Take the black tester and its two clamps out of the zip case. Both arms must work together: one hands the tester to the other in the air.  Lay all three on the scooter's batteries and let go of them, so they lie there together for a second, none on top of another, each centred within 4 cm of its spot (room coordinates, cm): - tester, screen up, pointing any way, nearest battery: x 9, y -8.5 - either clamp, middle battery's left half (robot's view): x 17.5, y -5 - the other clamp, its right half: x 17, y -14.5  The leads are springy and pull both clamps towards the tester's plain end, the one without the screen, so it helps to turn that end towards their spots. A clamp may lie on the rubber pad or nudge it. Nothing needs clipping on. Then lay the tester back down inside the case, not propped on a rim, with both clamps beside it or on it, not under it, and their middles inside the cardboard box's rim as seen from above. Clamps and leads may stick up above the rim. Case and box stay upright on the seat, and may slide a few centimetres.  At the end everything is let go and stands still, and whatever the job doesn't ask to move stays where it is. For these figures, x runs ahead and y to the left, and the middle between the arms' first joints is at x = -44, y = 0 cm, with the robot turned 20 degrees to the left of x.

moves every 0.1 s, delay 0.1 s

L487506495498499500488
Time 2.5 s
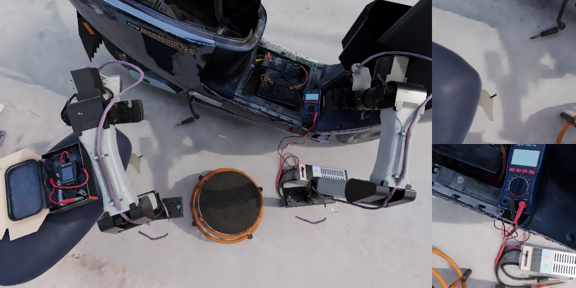C571 R617672352497589545600499509095 L438671334493588547599502510094

L475513489497498499488
L465519485495497499493
L476516489496500498500
L479514491497503498500
L476516491497503498500
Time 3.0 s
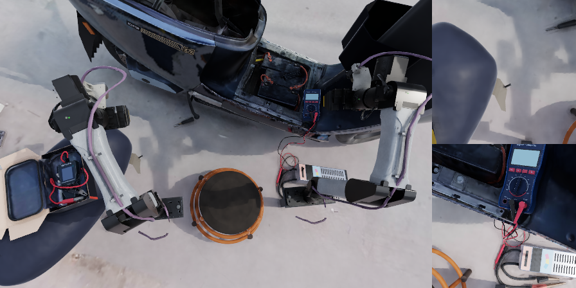C571 R617672352497589545600499509095 L427676329490590543599503517083

L469520487496502497500
L477516491497502497500
L478516492497503497500
L476516491497503497500
L470520488497502497500
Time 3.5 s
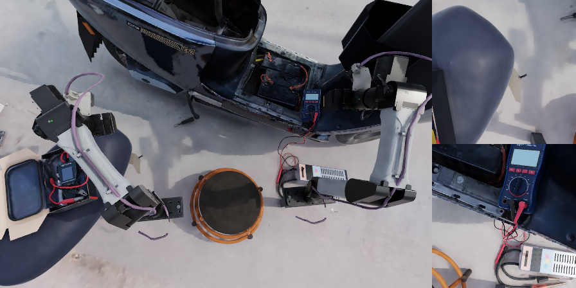C571 R617672352497589545600499509095 L414682324490592537598502520083

L477517490497502497500
L478517491497502497500
L476516491498502497500
L469519488497501497500
L476515491498501497500
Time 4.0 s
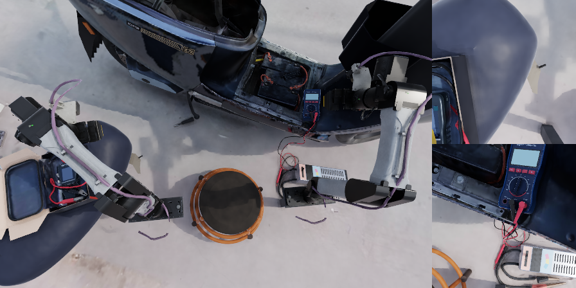C571 R617672352497589545600499509095 L402689318491595531597502524083

L476514492498502498500
L474513491498501498500
L467515487497500498500
L473511490
L474511490498501499500
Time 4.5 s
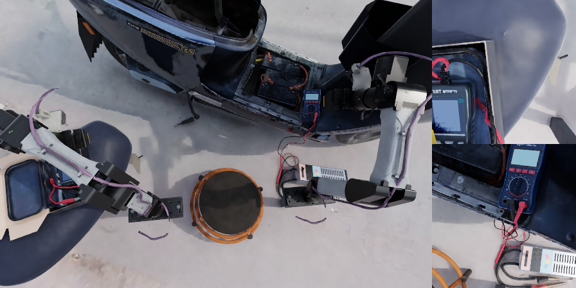C571 R617672352497589545600499509095 L390696313493596526596500527083

L472511489497501500500
L466513487497499500500
L472512488497499499500
L477510489497500499500
L481507491497500499500
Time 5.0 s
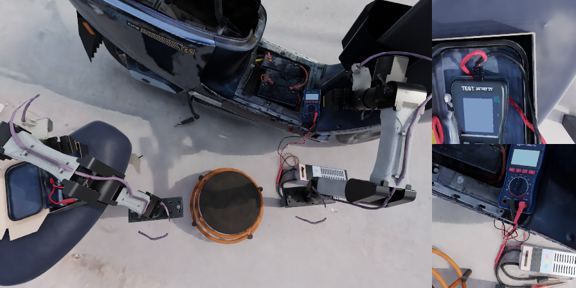C571 R617672352497589545600499509095 L379701309493597523596500530083

L482506491
L484507491497500499500
L488507492497500498500
L490505494
L492504495
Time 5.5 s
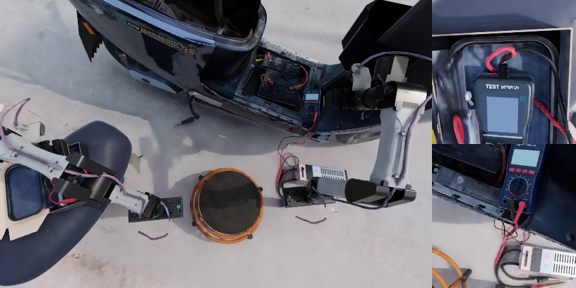C571 R617672352497589545600499509095 L372704307492598520595501531083

L493504494
L494504494498500498500
L494505494
L495503495
L498502496
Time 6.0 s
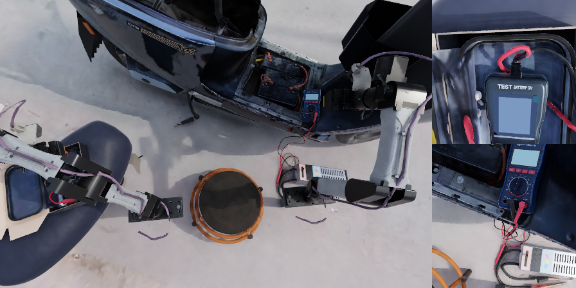C571 R617672352497589545600499509095 L369705305492598519595501531083

L499501497
L501501497
L501501498
L501501498
L501501498
L502501498
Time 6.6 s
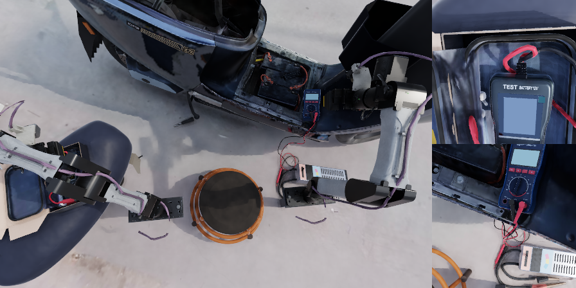C571 R617672352497589545600499509095 L368705305492598519595502531083

L503501498
L503500499
L502500500
hold
hold
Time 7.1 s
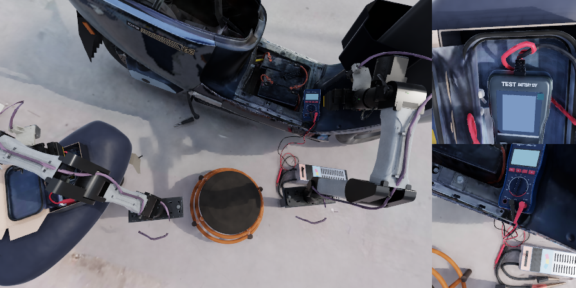C571 R617672352497589545600499509095 L369706304493598518595501531083

hold
L503513499494502499500
L507526496489504497500
L506525496489503497500
L508530496488504496500
L506528496488504498500
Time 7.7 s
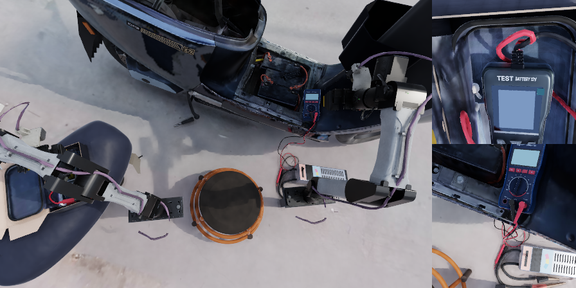C571 R617672352497589545600499509095 L370711303497599510596500529083

L507528496487504498500
L505521497490504499500
L503518497492503499500
L503516496493502500500
L504516497493502499500
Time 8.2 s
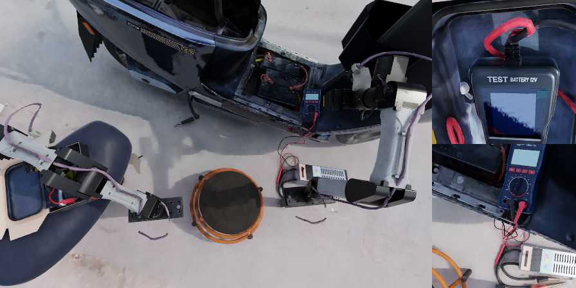C571 R617672352497589545600499509095 L372718302500600499597501525083

L505517498493503498500
L504516499493503499500
L505515498494502499500
L505514498494502499500
L505513498495502499500
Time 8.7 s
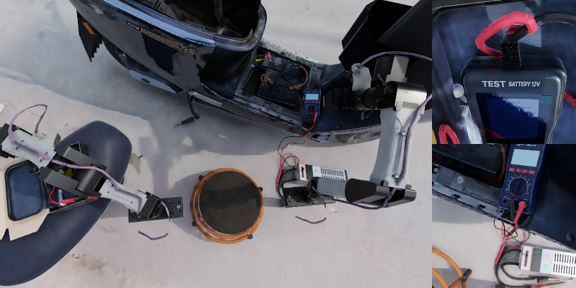C571 R617672352497589545600499509094 L373722301501600492597501523083

L504511499496501499500
L504508499497501499500
L503506500
L503506500
L504505500
L504505500
L503505500
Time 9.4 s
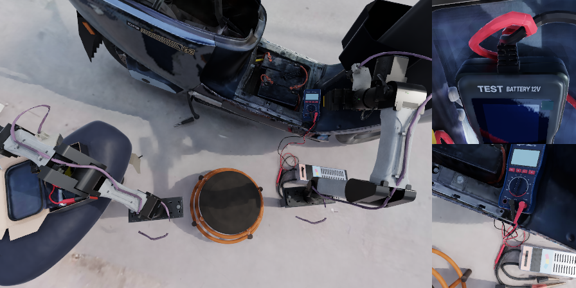C571 R617672352497589545600499509094 L373724301502599490598500522083

L502503500
hold
hold
hold
hold
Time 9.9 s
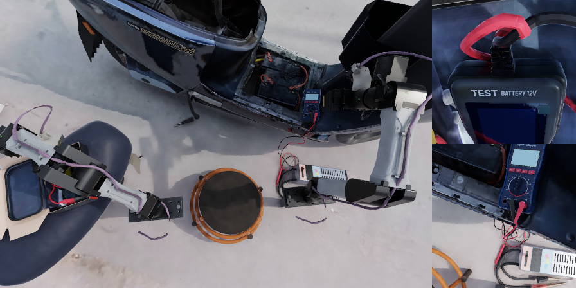C571 R617672352497589545600499509094 L374725301502599489598500521083

hold
L502506501
L502512502500502500500
L502511502
L499511502
L498510502
L499512502
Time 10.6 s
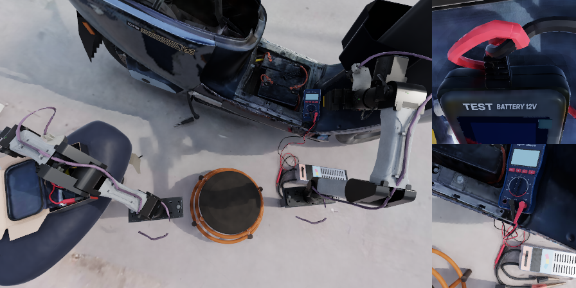C571 R617672352497589545600499509094 L374728301501599488598501520083

L500510502
L502511501
L503511501
L504513502
L504514502
